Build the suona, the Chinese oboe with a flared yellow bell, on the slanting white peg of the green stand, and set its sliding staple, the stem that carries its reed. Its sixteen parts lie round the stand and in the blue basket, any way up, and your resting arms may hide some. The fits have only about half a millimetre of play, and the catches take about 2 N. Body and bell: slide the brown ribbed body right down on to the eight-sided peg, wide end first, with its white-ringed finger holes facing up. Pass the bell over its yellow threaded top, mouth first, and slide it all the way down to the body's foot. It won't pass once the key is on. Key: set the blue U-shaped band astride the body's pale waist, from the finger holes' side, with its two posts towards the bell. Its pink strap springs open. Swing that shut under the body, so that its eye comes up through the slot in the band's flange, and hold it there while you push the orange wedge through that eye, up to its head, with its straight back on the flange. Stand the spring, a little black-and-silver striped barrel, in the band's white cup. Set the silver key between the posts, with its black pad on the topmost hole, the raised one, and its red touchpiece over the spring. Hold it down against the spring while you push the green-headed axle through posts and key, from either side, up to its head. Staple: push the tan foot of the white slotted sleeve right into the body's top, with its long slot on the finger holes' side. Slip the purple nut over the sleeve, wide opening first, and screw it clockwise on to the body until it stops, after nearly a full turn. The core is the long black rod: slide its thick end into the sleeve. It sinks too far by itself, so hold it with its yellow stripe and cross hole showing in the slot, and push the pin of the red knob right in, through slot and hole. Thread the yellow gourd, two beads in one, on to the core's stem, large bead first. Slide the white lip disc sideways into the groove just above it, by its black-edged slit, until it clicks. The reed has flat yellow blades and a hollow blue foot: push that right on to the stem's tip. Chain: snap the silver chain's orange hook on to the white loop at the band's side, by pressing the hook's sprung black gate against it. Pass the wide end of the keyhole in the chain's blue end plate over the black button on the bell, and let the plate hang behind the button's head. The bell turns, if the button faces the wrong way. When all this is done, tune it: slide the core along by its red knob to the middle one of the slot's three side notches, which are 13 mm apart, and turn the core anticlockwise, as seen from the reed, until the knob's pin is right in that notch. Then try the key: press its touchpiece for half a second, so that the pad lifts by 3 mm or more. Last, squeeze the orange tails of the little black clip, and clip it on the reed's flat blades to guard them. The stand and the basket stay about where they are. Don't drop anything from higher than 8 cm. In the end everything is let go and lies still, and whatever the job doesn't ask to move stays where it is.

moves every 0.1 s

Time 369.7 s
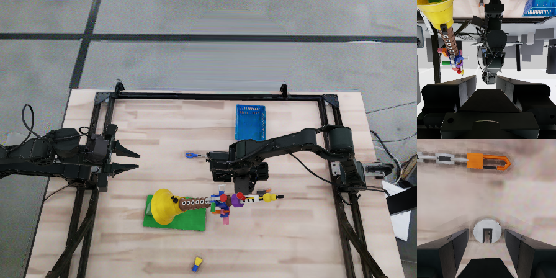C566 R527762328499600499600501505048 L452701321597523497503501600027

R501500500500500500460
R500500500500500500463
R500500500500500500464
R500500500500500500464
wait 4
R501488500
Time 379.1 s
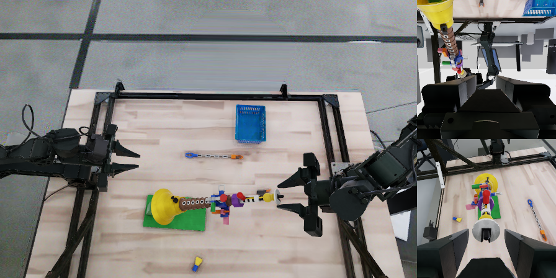C566 R543682292420559504511508599048 L452701321597523497503501600027

hold
hold
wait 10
R508495500
R516488499
R520485499
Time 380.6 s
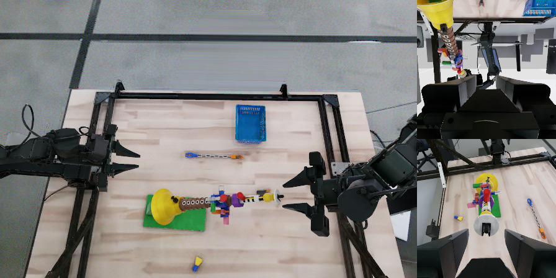C566 R547680291420559504511508599048 L452701321597523497503501600027

R520485499
R512491499
R504496500
hold
hold
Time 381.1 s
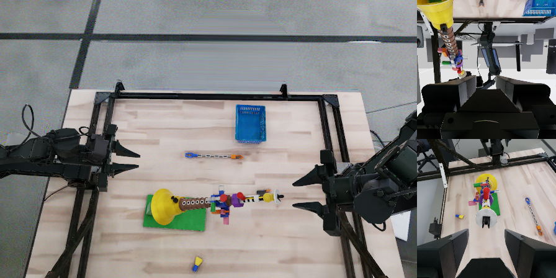C566 R551676291419559504511509599048 L452701321597523497503501600027

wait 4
L501500499
L501499496497501502500
L503500493492502506500
L504499489488502510500
L506499484485502513500
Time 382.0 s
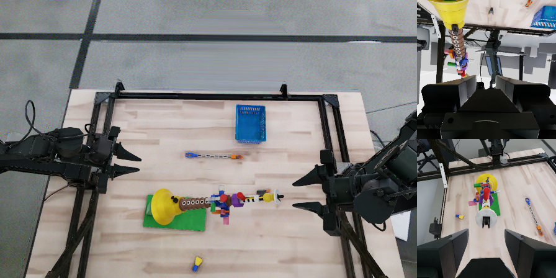C566 R551676291419559504511508599048 L453701317594532491505513599027

L507499480483502516500
L508500478482502519500
L510501475481501522500
L511503471480499524500
L511504469481497526500
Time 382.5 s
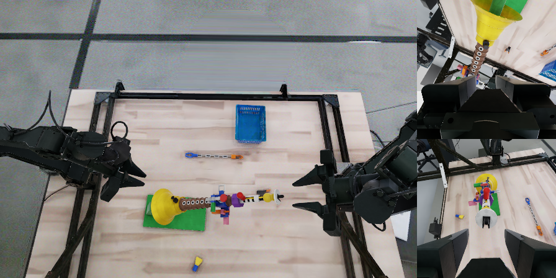C566 R551676291419559504511508599048 L457701304578559476494544590027

L511506467482495528500
L510508465484493529500
L509510465487492529500
L508511465490491528500
L507514465492490528500
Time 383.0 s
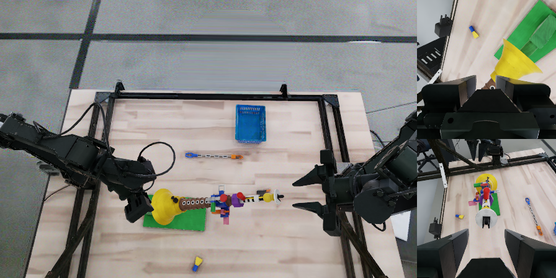C566 R551676291419559504511508599048 L462705289548582469461551576027

L505516466495489526500
L503516469497489524500
L501516472499489521500
L500515476500490518500
L499513480501492515500
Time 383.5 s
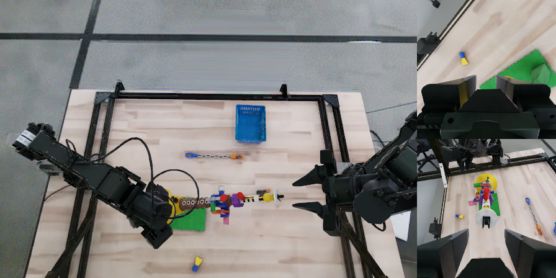C566 R551676291419559504511508599048 L463714273516595472429530563027

L499509485501494511500
L500505492501497506500
L500502497
hold
hold
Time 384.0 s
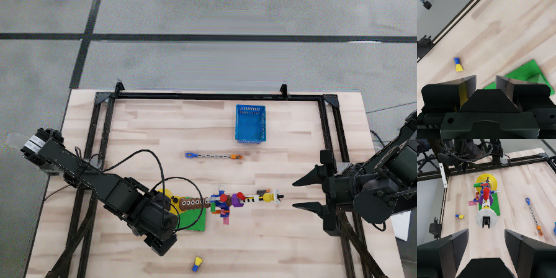C566 R551676291419559504511508599048 L463716270509596474424524561027

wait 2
L503501498
L510504495500498502500
L518509489500497504500
L526515485500496506500
L532521482500495507500
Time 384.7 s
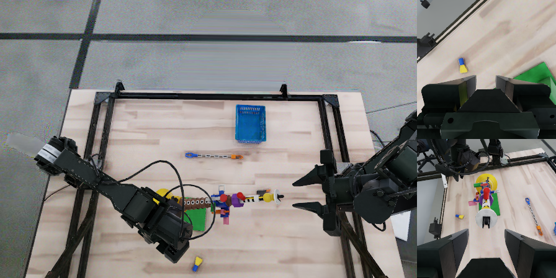C566 R551676291419559504511508599048 L471721265505597475421519558027

L536528480500495509500
L537535480501494509500
L535539481501494509500
L532542484501494509500
L527542487500494508500
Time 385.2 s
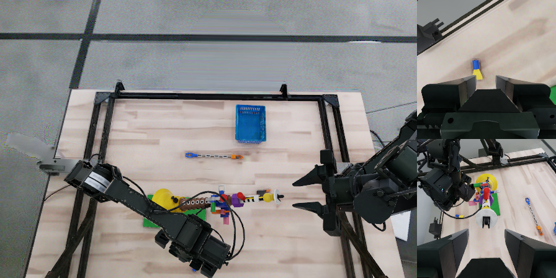C566 R551676291419559504511508599048 L486738257493597476414506551027

L521538490501495506500
L515530493501496505500
L509518496500498503500
L503508499
L500502500
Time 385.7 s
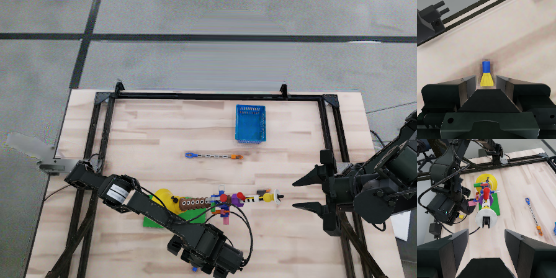C566 R551676291419559504511508599048 L493752254487596476411499545027

hold
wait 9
L500504498
L500507497
L499509497500499500500
L499509497
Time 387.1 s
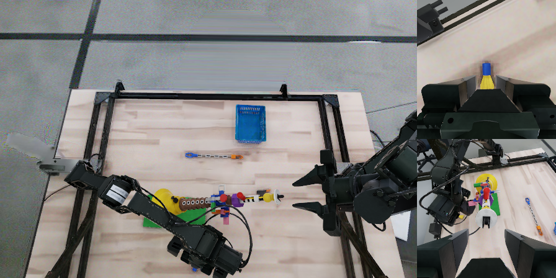C566 R551676291419559504511508599048 L492754253487596476411499545027

L499508498
L500506498
L499506499
L499506499
L500505499
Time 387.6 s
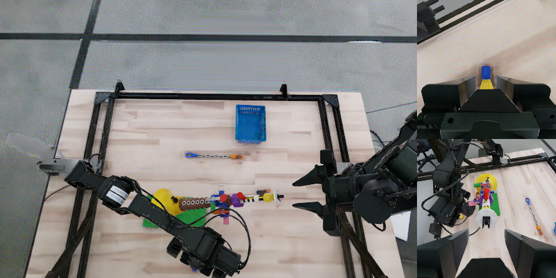C566 R551676291419559504511508599048 L492757253487596476411499545027

L501504499
L500504498
L499505499499499500500
L500504500
L500503499
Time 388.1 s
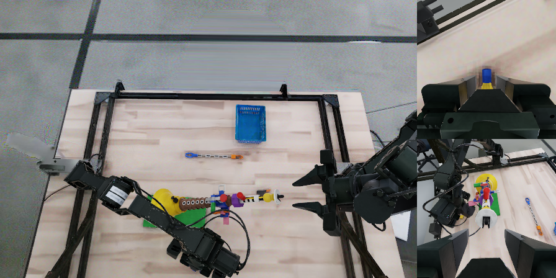C566 R551676291419559504511508599048 L492759252488596476410500544027

L500502499
L500503499
L500505499
L500504499
L499505499
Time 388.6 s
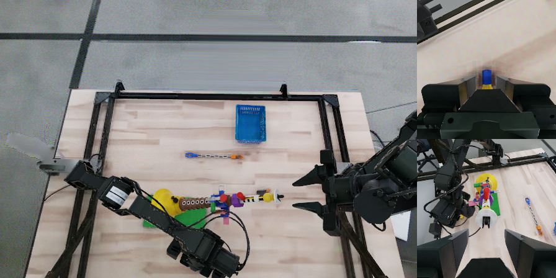C566 R551676291419559504511508599048 L492761252488596476410500544027

L500505499
L500503500
hold
hold
hold
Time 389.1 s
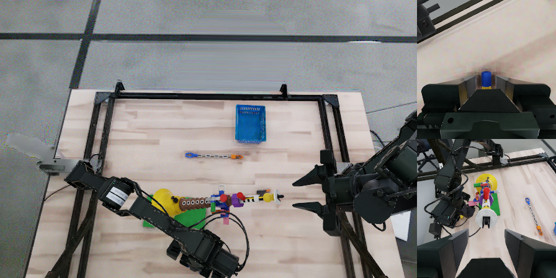C566 R551676291419559504511508599048 L491762251488596476410500544027

L500500499500500500473
L500500500500500500473
L500500500500500500485
L500500500500500500488
L500500500500500500488
L500500500500500500488
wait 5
L500494501
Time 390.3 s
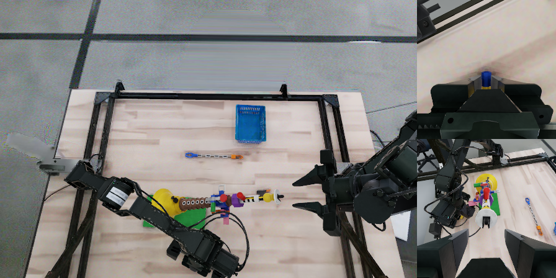C566 R551676291419559504511508599048 L491762251488596476410500544013

L500488501
L501484500
L500484500
L498485498
L498486496499501498490
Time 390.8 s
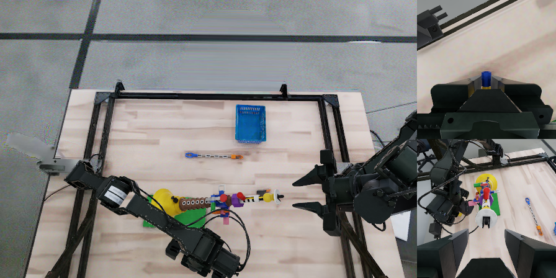C566 R551676291419559504511508599048 L491755251488596475410500544013

L498485495498501498490
L497486495
L497486495498501499490
L498490497
L497490497
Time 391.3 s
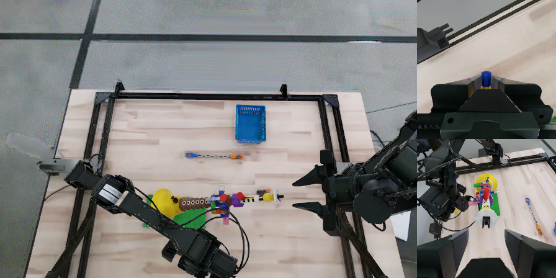C566 R551676291419559504511508599048 L490749249489596473411503545013

L497489496499501499490
L496486495498501499490
L495486496498501499490
L497486495498501498490
L496486495498501499490
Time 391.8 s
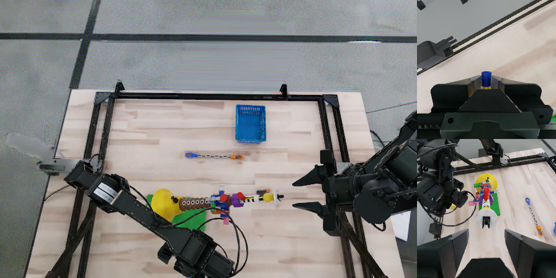C566 R551676291419559504511508599048 L488743247491595471412506547013

L496486495498501499490
L497489496
L497489497498500499490
L496488497498501499490
L495487497498501499490
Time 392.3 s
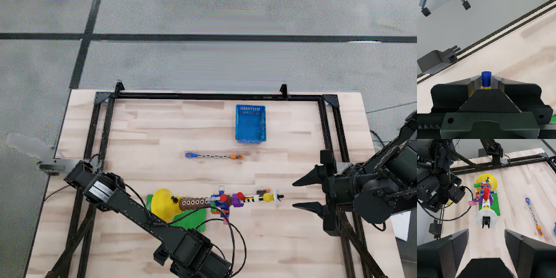C566 R551676291419559504511508599048 L486736244492594468413509548013

L495486496498501499490
L495486496498501499490
L494486496498501499490
L495486496498501499490
L495487496498501499490
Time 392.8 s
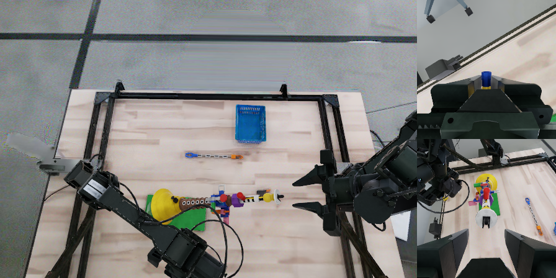C566 R551676291419559504511508599048 L483729242493593465414512549013

L495487497498501499490
L494486498498501498490
L494486498
L494487498498501499490
L494486497
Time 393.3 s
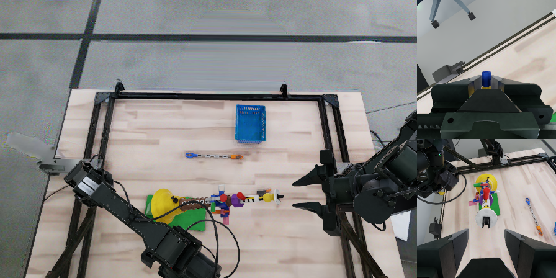C566 R551676291419559504511508599048 L480723241494592462415515550013

L494486497498501498490
L495486498498501498490
L495488498
L497493498
L499497499
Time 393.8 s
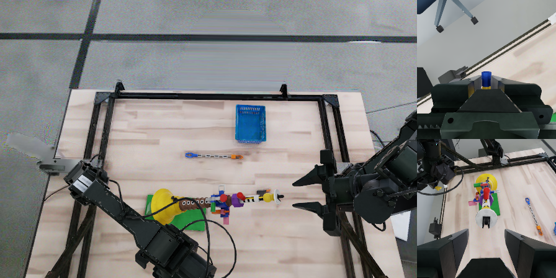C566 R551676291419559504511508599048 L478717240495592460416518551013

hold
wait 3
L508496505498498498490
L528484520497492492490
L551466543496484483490
L568447567494476475490
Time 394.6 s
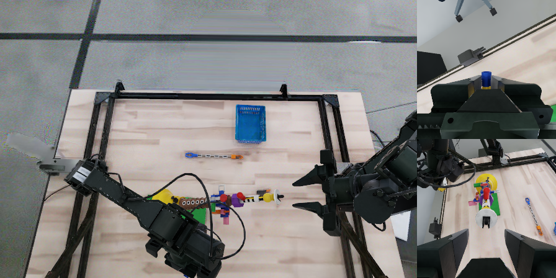C566 R551676291419559504511508599048 L492708251515589456413533537013

L574432591495469470490
L568419612496465467490
L552409627498462465490
L530406633499462465490
L507410625500464468490
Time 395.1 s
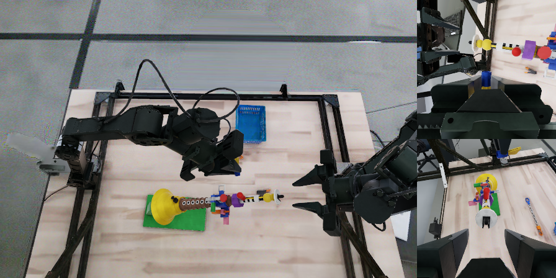C566 R551676291419559504511508599048 L520665310581557484441580486013

L489420608502469472490
L481438581502476479490
L485463549501485487490
L493486519501494495490
L499498503
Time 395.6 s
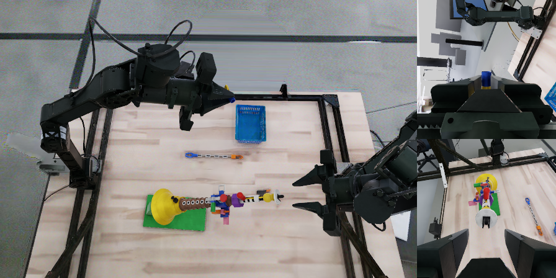C566 R551676291419559504511508599048 L515643339594533511470592475013

hold
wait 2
L503509500501501503490
L510534499504503511490
L517568497508508521490
L519602495510513531490
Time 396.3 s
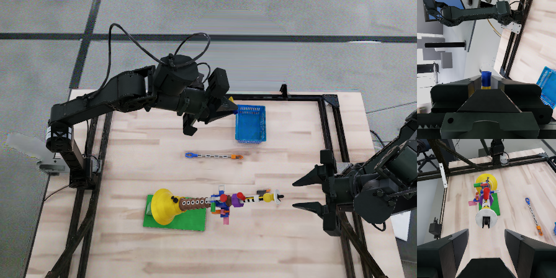C566 R551676291419559504511508599048 L519661339586551507451586485013

L512623492511518538490
L498635488510523541490
L481637484507526543490
L465630483503528542490
L452614481499529539490
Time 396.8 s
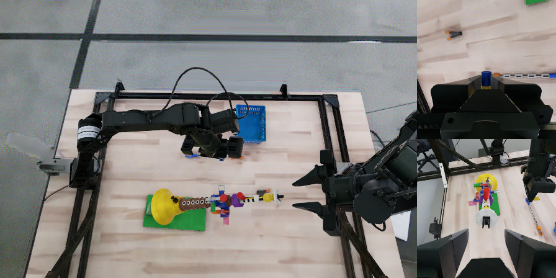C566 R551676291419559504511508599048 L513721332538592491410539521013

L446594482495527535490
L447572484493522529490
L456549488494516522490
L473527492496510513490
L489510497498504505490
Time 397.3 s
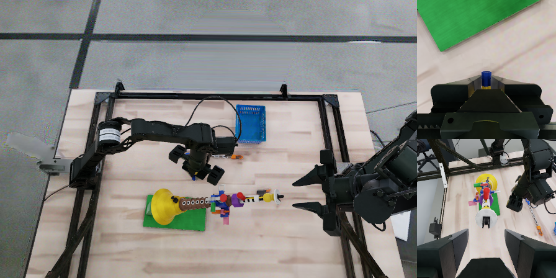C566 R551676291419559504511508599048 L489754324488597477414502551013

L498502500
hold
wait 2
L500503500
L501505500
L500507499
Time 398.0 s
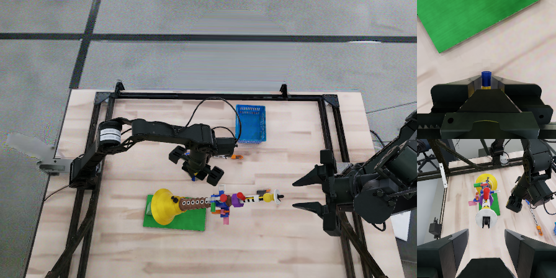C566 R551676291419559504511508599048 L489756324488597477414502551013

L500506500
L499506500
L499505500
L500505500
L500505500
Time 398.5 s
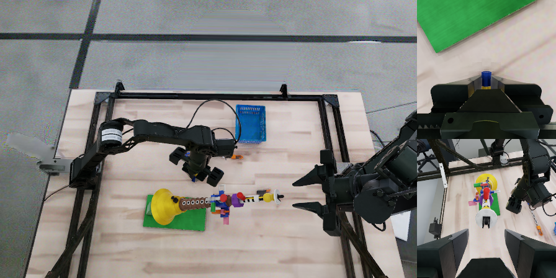C566 R551676291419559504511508599048 L489758324488597477414502551013

L500504500
L500504500
L500504500
L499505500
L499504500
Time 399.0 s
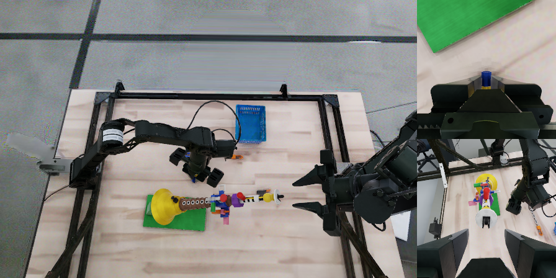C566 R551676291419559504511508599048 L489760324488597477414502551013

L500504500
L500504500
L500505500
L499504500
hold
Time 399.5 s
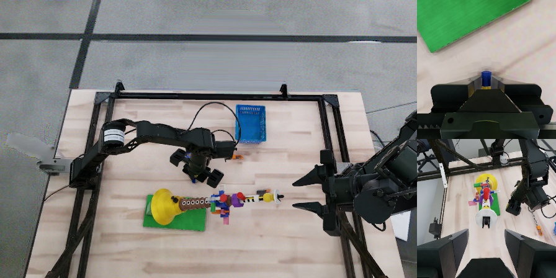C566 R551676291419559504511508599048 L489762324488597477414502551013

hold
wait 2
L500500500500500500514
L500500500500500500512
L500500500500500500510
hold
